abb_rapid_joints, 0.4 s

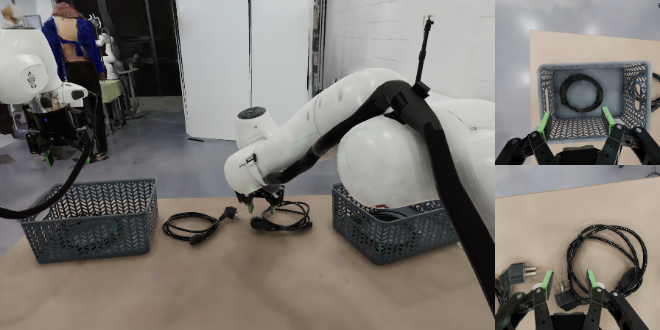R joints 27 39 -3 -81 -13 135 47, 735 -114 43, 33 -8 -94, -21 -98 1, 54. L joints 4 11 -7 -94 6 120 -12, 687 395 224, 23 4 -97, 15 -99 0, 80. Camera -131 -74 535, 93 0 -37, -1 -100 -3
T_ROB_R: MoveAbsJ [27.4,39.5,-2.7,-81.4,-13.5,135.3,46.9], vmax, fine, tool0;
T_ROB_R: g_MoveTo 54.4;
T_ROB_L: MoveAbsJ [4.3,11.4,-7.0,-94.4,6.2,120.2,-12.3], vmax, fine, tool0;
T_ROB_L: g_MoveTo 80.4;

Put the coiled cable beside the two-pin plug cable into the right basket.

T_ROB_R: MoveAbsJ [26.8,41.6,-2.4,-80.3,-13.2,136.9,45.5], vmax, fine, tool0;
T_ROB_R: g_MoveTo 53.9;
T_ROB_L: g_MoveTo 80.6;
